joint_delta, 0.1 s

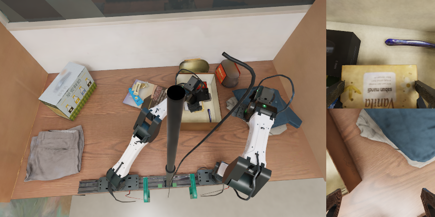R joints -29 73 67 -60 0 0, 249 -391 217, 35 -20 -91, -50 -87 0, 92. L joints -44 146 131 -47 18 39, 401 -205 84, 12 -53 -84, -99 -7 -9, 74. Camera -104 18 1007, 47 -2 -88, -6 -100 -2

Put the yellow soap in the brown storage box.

R500500500500500500501 L491527502526526516496
